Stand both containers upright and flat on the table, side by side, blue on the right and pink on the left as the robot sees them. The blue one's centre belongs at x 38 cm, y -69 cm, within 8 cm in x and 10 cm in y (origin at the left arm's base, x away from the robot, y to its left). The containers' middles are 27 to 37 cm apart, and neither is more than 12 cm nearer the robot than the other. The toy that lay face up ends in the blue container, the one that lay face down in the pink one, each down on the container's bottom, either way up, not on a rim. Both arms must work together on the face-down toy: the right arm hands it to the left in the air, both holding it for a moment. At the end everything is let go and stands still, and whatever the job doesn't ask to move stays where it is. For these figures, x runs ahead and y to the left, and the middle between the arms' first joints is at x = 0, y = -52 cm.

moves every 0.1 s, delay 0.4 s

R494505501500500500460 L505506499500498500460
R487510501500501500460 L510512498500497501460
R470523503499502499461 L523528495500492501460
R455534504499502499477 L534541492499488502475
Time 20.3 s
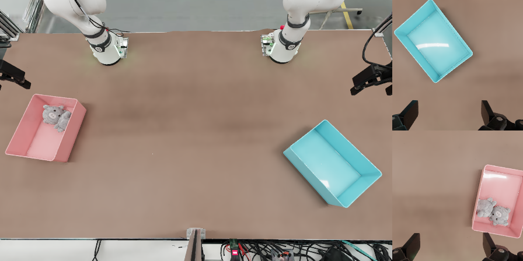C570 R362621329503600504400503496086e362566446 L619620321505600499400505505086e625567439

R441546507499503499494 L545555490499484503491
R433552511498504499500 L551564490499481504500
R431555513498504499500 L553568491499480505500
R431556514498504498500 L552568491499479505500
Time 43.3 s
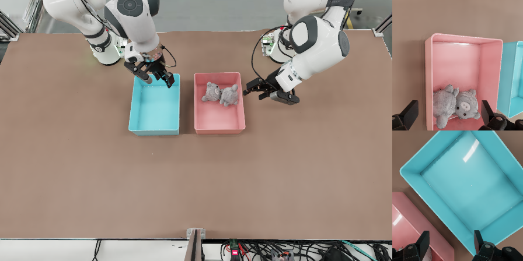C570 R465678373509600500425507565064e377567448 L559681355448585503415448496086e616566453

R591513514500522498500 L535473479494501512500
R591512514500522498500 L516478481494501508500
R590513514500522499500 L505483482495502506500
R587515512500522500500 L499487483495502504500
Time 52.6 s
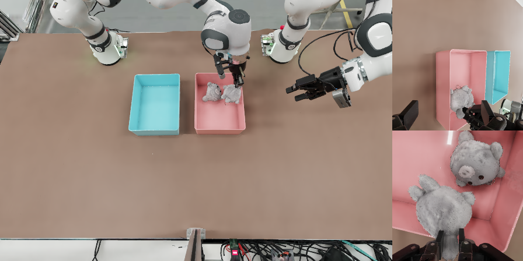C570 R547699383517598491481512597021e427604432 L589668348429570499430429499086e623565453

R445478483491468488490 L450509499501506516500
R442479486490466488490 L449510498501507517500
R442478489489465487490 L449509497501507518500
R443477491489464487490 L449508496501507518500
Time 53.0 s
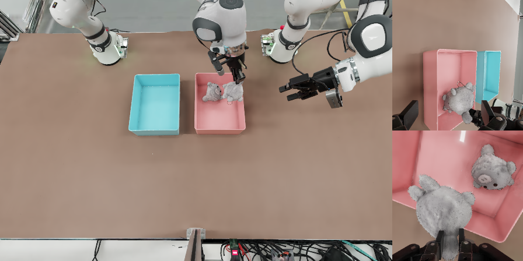C570 R543685376525596488466520592021e420595432 L580667348424565499435424499086e622565452

R447478494489466488490 L449505494501507518500
R457481500491475491490 L464504493500506514500
R460482500490475492490 L464503492500506514500
R470485507492482494490 L477502491499504511500
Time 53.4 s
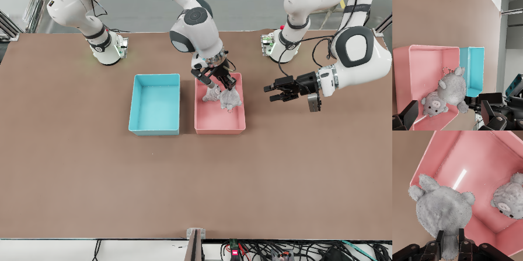C570 R533681366544590491441536572021e407585428 L564668349415553502447415499086e623566446

R470485505492479493490 L473501492499504512500
R468485502491477492490 L468502493499505513500
R469485502492479493490 L469502494499505512500
R471487505493483496490 L473503493499504510500
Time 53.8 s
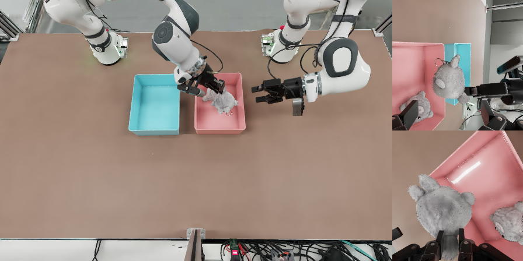C570 R523677359556583498429550549021e397581424 L552669349409542506458409499086e623567438

R478489512496489499490 L484503492499503508500
R486491519498493501490 L492502492499503506500
R490492523499495502490 L497501493498502505500
R491492523499496502490 L498501494498502504500
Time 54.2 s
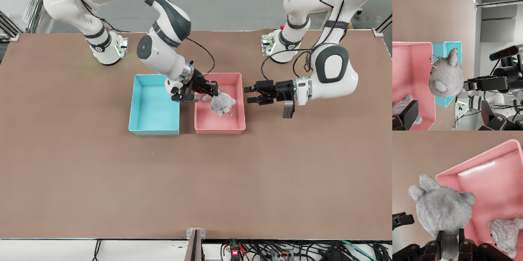C570 R517675354564577503426560530021e392580421 L543669349406534508466406500086e623569433

R489492521499497502490 L498501495498502504500
R488493519499498502490 L498501495498502504500
R488493516 L499501495499502504500
R489494512 L500502495500501503500
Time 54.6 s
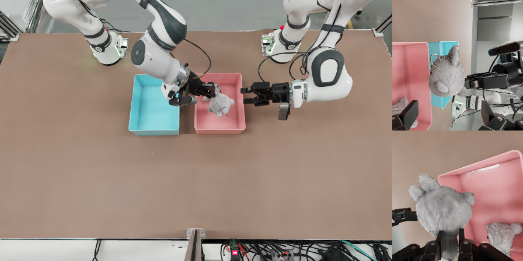C570 R515674353565576505426562524021e390579420 L541670348406532509468405500086e623570430

R492495507 L501502496
R496497502 L503501497
L503499499
R503501498 L502498501
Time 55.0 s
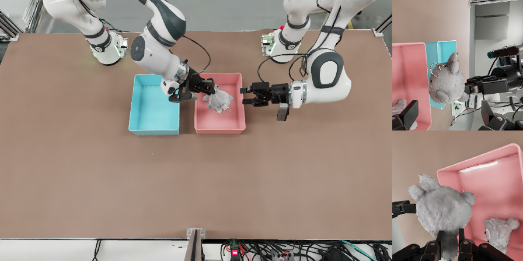C570 R514673357564576506425562523021e389578423 L540669348405529510471404501086e624570429

R504502498 L501498502
R504502498 L501498503
R504502498 L501498503
R504502498 L501499503
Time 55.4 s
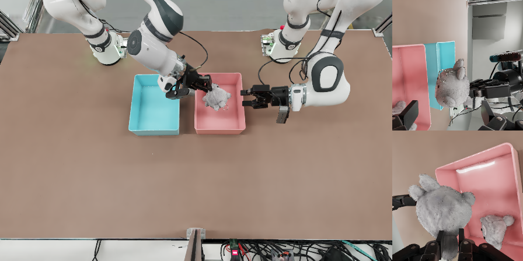C570 R511672359563577505424561522021e387576425 L540670347404528510472404501086e624571426

R504502498 L501499502
R504502498 L501499502
R504501498 L501499502
R504499497 L501499503
R504498497 L501500503
R503498498 L501501503
R502499499 L500502503
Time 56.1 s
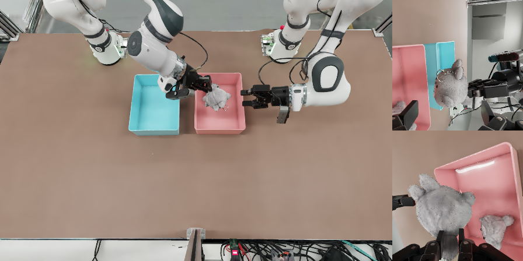C570 R511673359563577506424561522021e387576425 L540670346404527510473404501086e624571426

L500502503
L500501502
hold
hold
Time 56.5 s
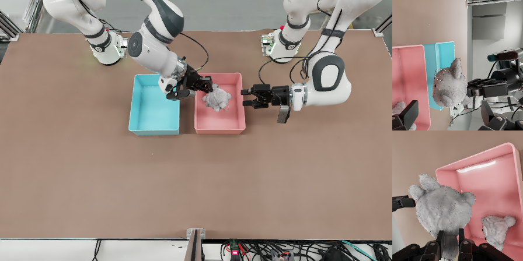C570 R512672358564577506424561523021e388577424 L540669347404528510472404502086e624571427

hold
hold
hold
hold
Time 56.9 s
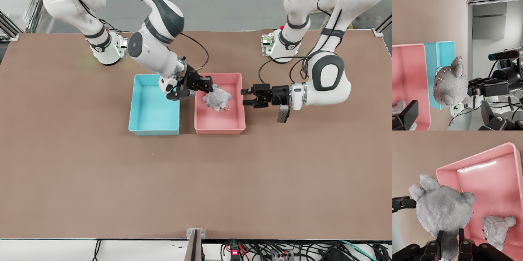C570 R512672358564577506424561522021e388577424 L540670347405528510472404501086e624571427

L496503499501502499500
L492504498502504498500
L483508497505509496500
L473511493507513495500
L464515490508514496500
L458519488508514498500
L456523491506510500500
L457525494504506501500
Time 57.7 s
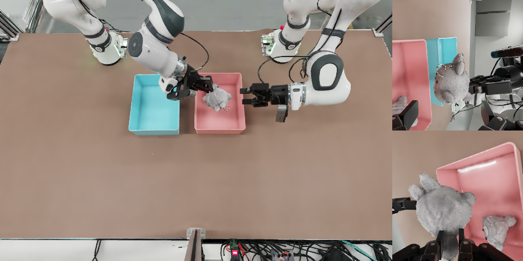C570 R512672358564577506424561522021e388577424 L539670349406531515469405500086e624571426

L461524497502503501500
L464520499
L467515498
L468512497
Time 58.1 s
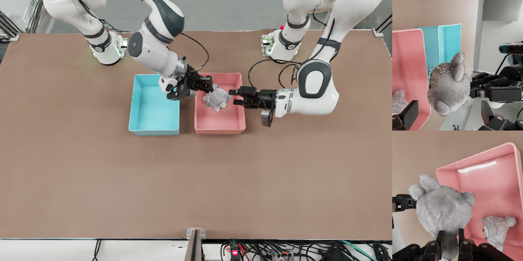C570 R512672358564577506424562522021e388577424 L529673350410533528465406498086e622575419

L473510494
L477509493
L483507491
L487506489
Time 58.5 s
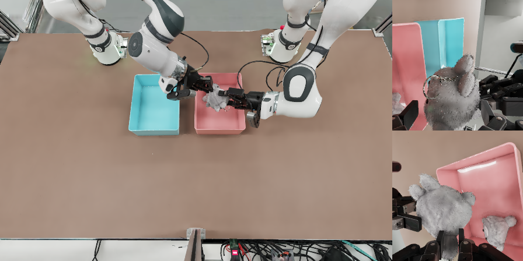C570 R513672358564577506424562522021e388577424 L520678352411534531464407498086e620578414

L489505489
L489505489
L489505489
L489505489
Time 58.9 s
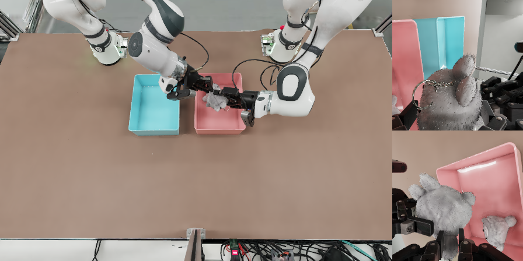C570 R513672358564577506424562522021e388577424 L517679354411534531463407498086e618578413

L490505490501499502460
L492505493500500502460
L495503496500500501460
R502498502 L497500499500501501460
R504496503 L499498500499501501460
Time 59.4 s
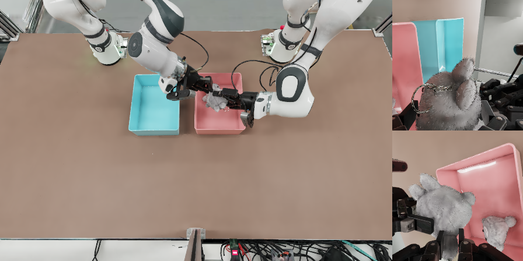C570 R512672358564577506424561522021e388577424 L515679352411533530464407497086e618579412

R505496504 L499498500499500500460
R505496504 L500498501
R505496504 L500498501
R505496504 L500498501
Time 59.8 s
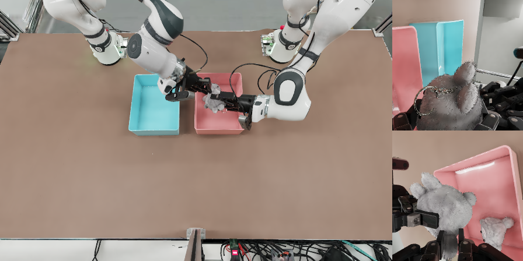C570 R511673357563577505424561523020e388577424 L514681351410532530465406496075e618581409

R505496504 L500498501
R505496504 L500498501
R505496504 L500498501
R505496504 L500498501
R505496504 L500498501
R505496504 L500498501
R505496504 L500498501
R505496504 L500498501
R505496504 L500498501
R505496504 L500498501
R505496504 L500498501
R505496504 L500498501
R505496504 L500498501
R505496504 L500498501
R505496504500499499525 L500498501
R505496504500499499525 L500498501
R505496504500499499525 L500498501
R503497504501499500516 L499497502
L500497501
R496502497 L501497501
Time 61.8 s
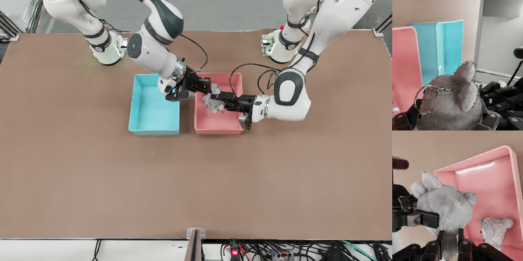C570 R511673357563577505424561523024e388577424 L514681351410532530465406496075e618581409

R495502496 L502499501
R495502496 L503499502
R495502496 L503500502
R495502497 L503500502
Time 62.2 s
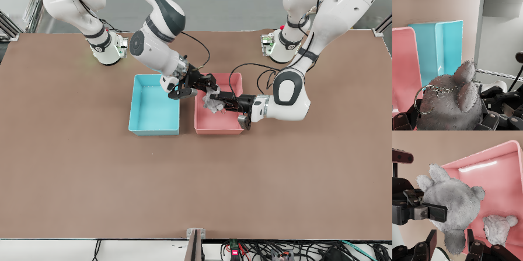C570 R514672359564577506424562521045e388577425 L513680351410532530465406497075e618581409

R496501497 L503500502
R498501497 L503500502
R495496498 L503500502
R492492498 L503500502
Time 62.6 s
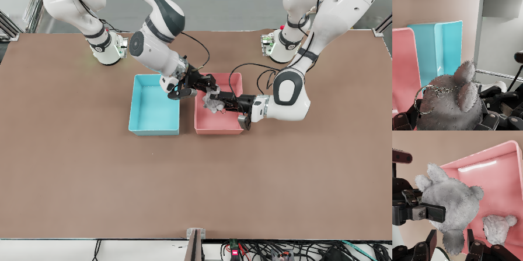C570 R513672359564577506424562521045e388577424 L513680350410532530466406497075e618581409

R486485500499500501500 L509500502499500497490
R481479503499500503500 L515500502498500495490
R483486513498499509540 L530499501495499490490
R487496524497498515540 L545499501493498484490
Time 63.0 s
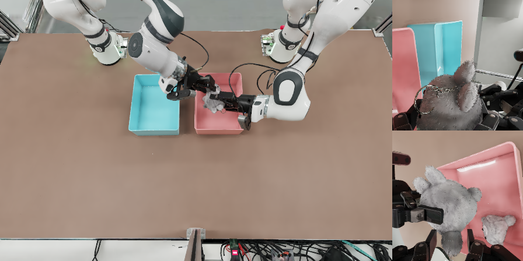C570 R512672358564577507424561522045e387576424 L513680350410532530466406497075e618581410

R499514537496497522540 L560497500491496478490
R511529546495496526528 L569495501490495475490
R521538550495496528514 L573494502489494473490
R528543548495495528500 L574494503489494473490
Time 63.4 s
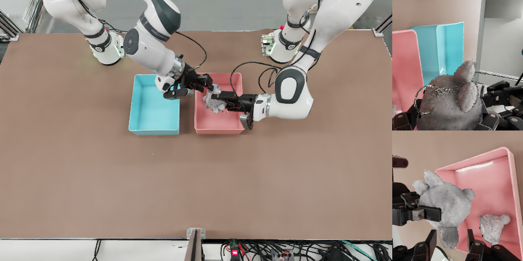C570 R509669358560580507421558522052e387575426 L516680350411536528462407500075e618579413

R531548543496495527500 L574495503489494473490
R532552537496495526500 L573496502489494474490
R529555528497496522500 L568497501490494475490
R527556521498497517500 L564497501490495477490
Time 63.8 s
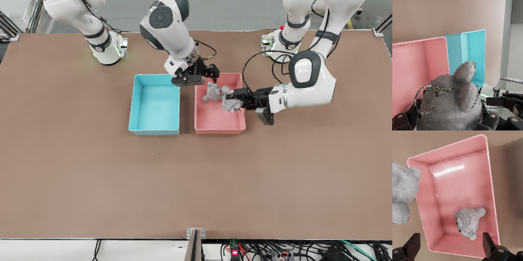C570 R509677372534594504407533516086e391576429 L534679348421558519442419507075e620571427

R521547512499498511500 L550498501493496482490
R515538505499498506500 L538499501495497486490
R510521501499498503500 L524501501497498491490
R507507501 L515502499499498494490
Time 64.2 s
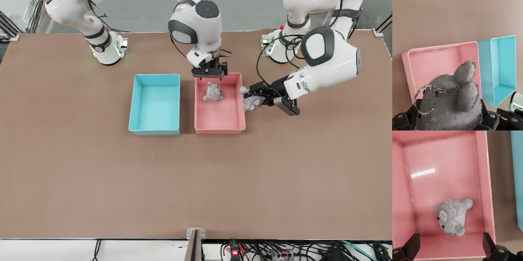C570 R515692384507600501401507512086e405584426 L554677347438578506423438513075e620566443

R506498503 L509502499500499496490
R506495505 L507502498500499497490
R505496506 L506502498
R504498507 L506501498
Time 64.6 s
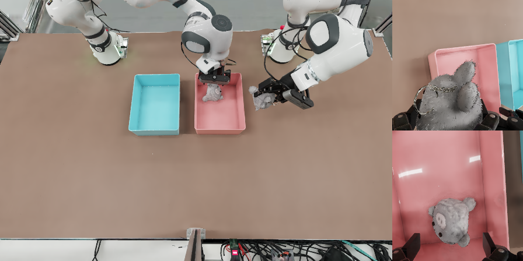C570 R518704386500600501401500511086e413593423 L564676348447585500416448514075e620565452

R503499506 L505501498
R502500504 L504500499
L502499499
hold
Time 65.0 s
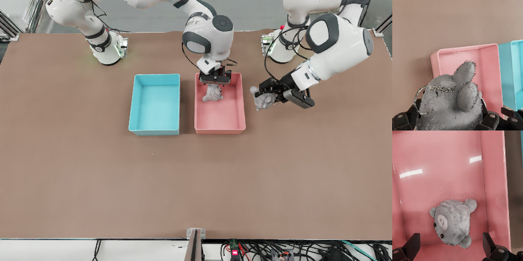C570 R519704385500600501401500511086e414593423 L565676348449586499415449514075e620565453

R499499498
hold
hold
hold
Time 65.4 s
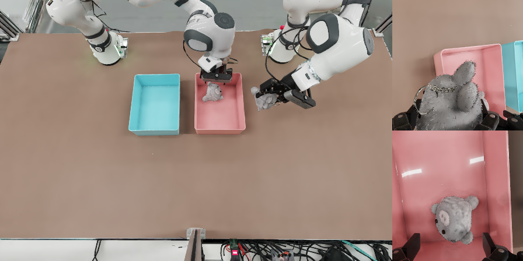C570 R520704387499600500400499509086e414593424 L566677348450587499414451513075e620565453

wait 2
R500504501
R500508501
R501518500
R502528500
R503538500
R505543500
R505544500
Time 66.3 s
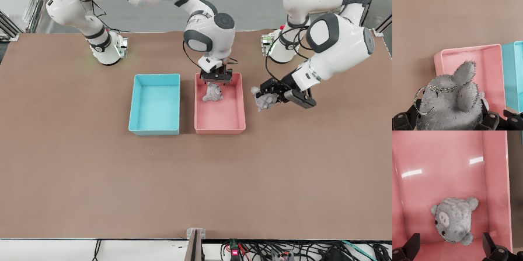C570 R519704386499600500400499510086e414594424 L566676348450587499414451513075e620565453

R505541500
R505536500
R505531500
R505528500
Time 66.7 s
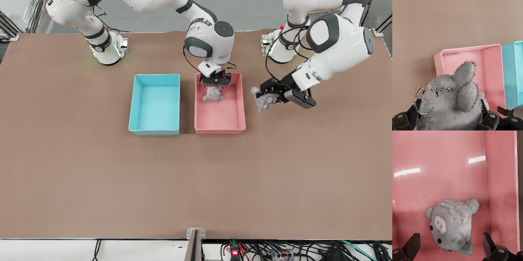C570 R519712386498600501400498509086e416597422 L566676348450587499414451513075e620565453

R505526500
R505521499
R505518499
R504513499
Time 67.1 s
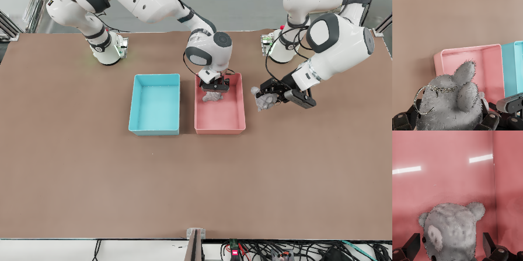C570 R519723386498600501400498508086e419601421 L566676348450587499414451513075e620565453

R504511500
R503509500
R504508500
R504508499
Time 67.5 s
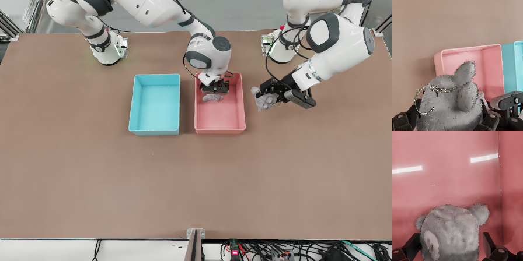C570 R519727386498600501400498508086e420603420 L566676348450587499414451513075e620565453

R504508499
R503508499500501499460
R502506500500501499460
R502503499500501499460
R501501500500501500460
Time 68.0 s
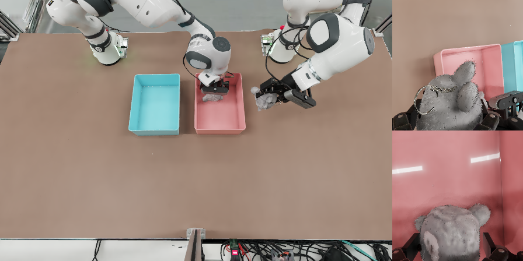C570 R519728387499600500400499509086e421604420 L566676348450587499414451513075e620565453

R501501500500501499460
R501501500500500499460
hold
hold
